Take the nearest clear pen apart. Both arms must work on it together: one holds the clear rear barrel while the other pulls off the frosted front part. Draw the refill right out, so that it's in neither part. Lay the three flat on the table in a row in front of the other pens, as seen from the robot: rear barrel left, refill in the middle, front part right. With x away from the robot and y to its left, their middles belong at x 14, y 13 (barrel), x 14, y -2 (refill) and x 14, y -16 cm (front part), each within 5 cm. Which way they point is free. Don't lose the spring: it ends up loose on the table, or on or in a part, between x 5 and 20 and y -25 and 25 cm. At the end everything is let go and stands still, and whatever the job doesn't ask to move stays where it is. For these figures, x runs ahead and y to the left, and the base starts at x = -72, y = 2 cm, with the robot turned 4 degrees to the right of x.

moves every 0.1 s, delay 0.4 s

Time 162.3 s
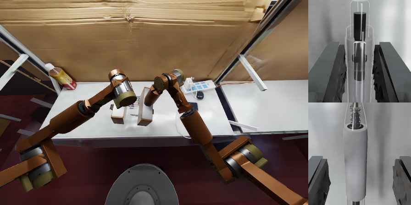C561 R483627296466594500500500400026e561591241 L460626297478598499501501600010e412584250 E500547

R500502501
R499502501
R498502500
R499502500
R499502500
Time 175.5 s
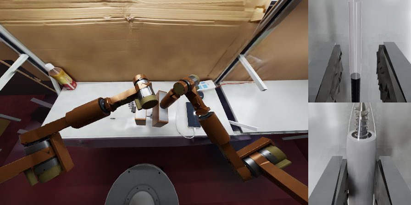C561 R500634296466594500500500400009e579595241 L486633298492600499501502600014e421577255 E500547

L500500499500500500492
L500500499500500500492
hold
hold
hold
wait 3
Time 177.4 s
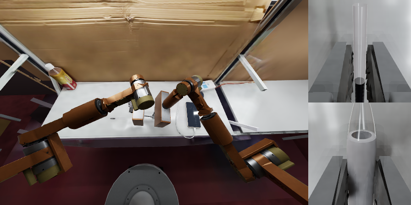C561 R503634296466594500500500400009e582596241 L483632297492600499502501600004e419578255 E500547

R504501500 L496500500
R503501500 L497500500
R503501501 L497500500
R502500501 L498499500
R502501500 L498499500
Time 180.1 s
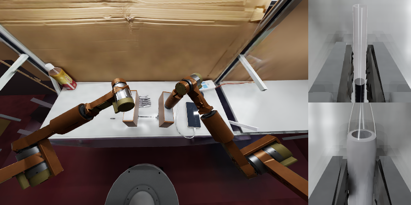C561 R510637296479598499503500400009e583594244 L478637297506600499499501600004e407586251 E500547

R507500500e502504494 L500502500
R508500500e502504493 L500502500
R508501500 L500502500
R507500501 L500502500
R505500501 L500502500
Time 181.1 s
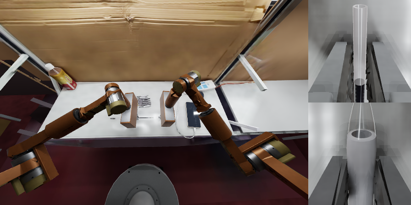C561 R515637297487599499505500400009e582593245 L478641297513599500498501600004e402590247 E500547

R503500500
R503500500
R503501500
R503501501
R502501500
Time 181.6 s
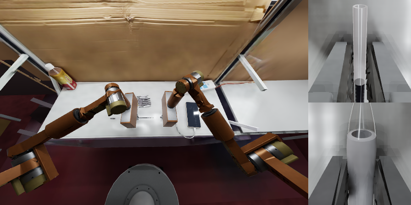C561 R517637297487599499504500400009e584594245 L478641297513599500498501600004e402590247 E500547

R502500500e499502495
R502500500e498503495
R502501500
R502501500
R501501500
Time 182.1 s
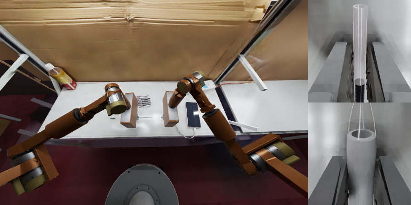C561 R519637297487599499504500400009e584594244 L478641297513599500498501600004e402590247 E500547

R501502500
R500503500
R500502500
R500502500
R501502500
hold
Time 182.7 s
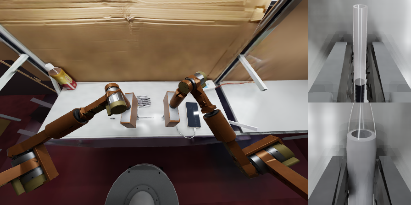C561 R519638297487599499505500400009e584595243 L478641297513599500498501600004e402590247 E500547

hold
hold
hold
R500500500500500500515 L500500500500500500519
R499500500501500500515 L500500500500500500519
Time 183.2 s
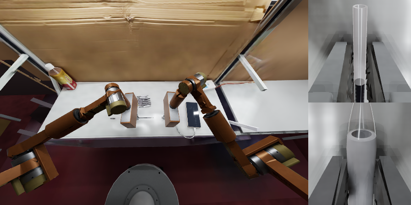C561 R519638297486599499505499400009e585595243 L478641297513599500498501600004e402590247 E500547

L500500500500500500506
hold
hold
hold
R501494500500500500540 L499494499500500500540
R502488500500500500540 L498488499500500500540
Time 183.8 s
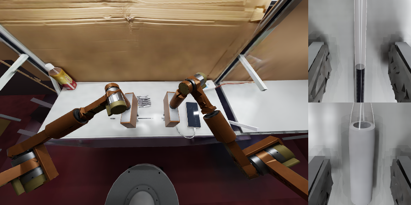C561 R519639297486599499505500400024e585595243 L478641297513599500498501600024e402590247 E500547

R502486500500500500540 L498486500500500500540
R502486500500500500519 L498486501500500500519
R502486501500500500505 L499485501500500500505
R502486501 L498485500
R501486500 L498486500
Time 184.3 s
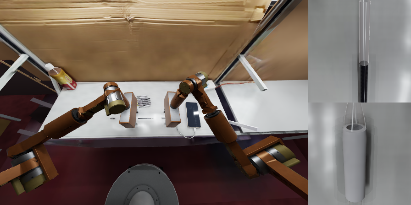C561 R520636296487599499505500400078e585595244 L477638296513599499498501600078e402589248 E500547

R501490500 L499491501e505500498
R502491501 L498490500e505501497
R504488501 L496488500
R504486500 L496487500
R504486500 L496486500
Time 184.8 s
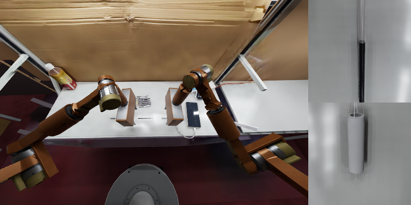C561 R521629297487599499505499400083e585593246 L475631297512599500498501600084e403588249 E500547

R505487501e496499501 L496486500
R505487501e496499501 L496486500
R504487500 L496486500
R503490500 L497490501
R501496500 L498496501e504501497
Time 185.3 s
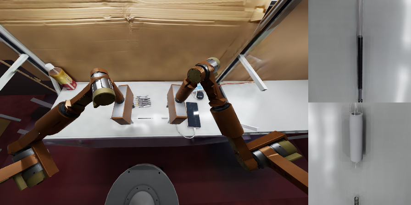C561 R524622297487599499504499400083e585592248 L474624296512599499498501600084e403588250 E500547

Le504502496
hold
hold
hold
hold
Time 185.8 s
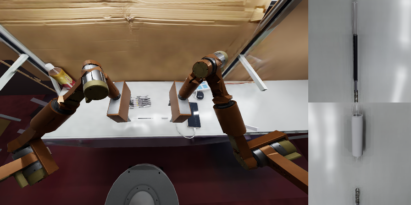C561 R525618297487599499505499400083e584591249 L471620297512599500497500600084e404587251 E500547

hold
hold
hold
hold
hold
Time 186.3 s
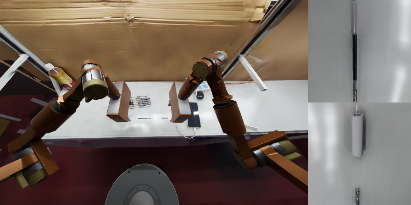C561 R525618297487599499505499400083e584591249 L471620297513599500497501600084e404587251 E500547

hold
hold
hold
hold
hold
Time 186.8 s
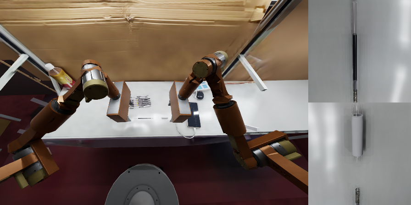C561 R525618297487599499505499400083e584591249 L471620297513599500497501600084e404587250 E500547

hold
hold
hold
hold
hold
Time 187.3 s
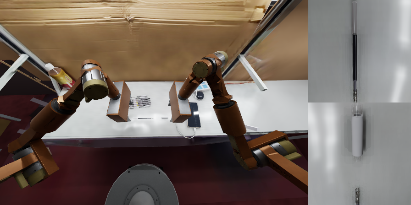C561 R525618297487599499505499400083e584591249 L471620297513599500497501600084e404587250 E500547

done
